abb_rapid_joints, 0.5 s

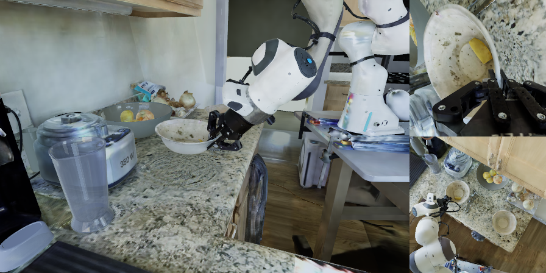R joints 40 32 -5 -113 -70 137 41, 583 271 91, 56 -43 -71, -56 44 -70, 11. Camera 588 945 384, 1 -93 -37, -100 -2 0
MoveAbsJ [40.1,32.3,-4.9,-113.0,-69.7,137.4,41.2], vmax, fine, tool0;
g_MoveTo 10.7;

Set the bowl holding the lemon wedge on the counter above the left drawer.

MoveAbsJ [42.1,44.2,-3.7,-100.5,-69.7,136.5,40.1], vmax, fine, tool0;
g_MoveTo 11.1;
